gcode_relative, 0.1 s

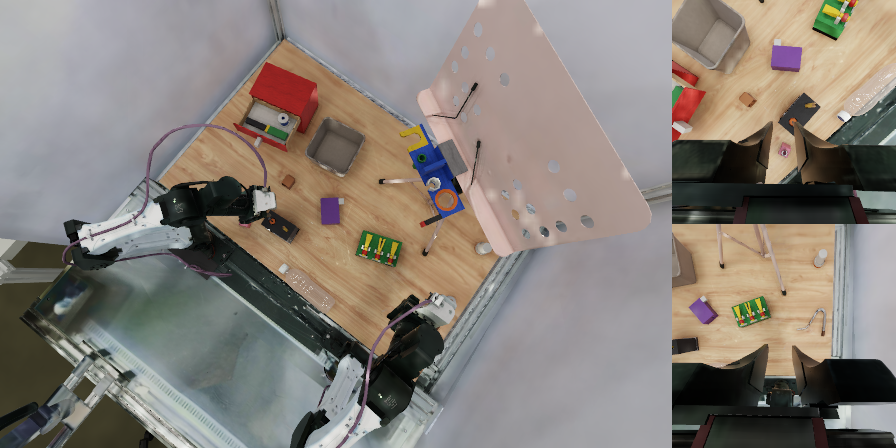R 222 -313 286, 74 0 -67, 1 -100 0, 36. L 206 155 185, 54 -51 -67, -71 -70 -3, 32. Camera 170 -107 1087, 13 8 -99, 60 -80 1

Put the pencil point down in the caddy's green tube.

T1 G91 G1 X0.0 Y0.0 Z0.0 A0.0 B0.0 C0.0 S35.7
T2 G91 G1 X-7.3 Y-5.3 Z-3.6 A0.2 B0.6 C-2.0 S31.3
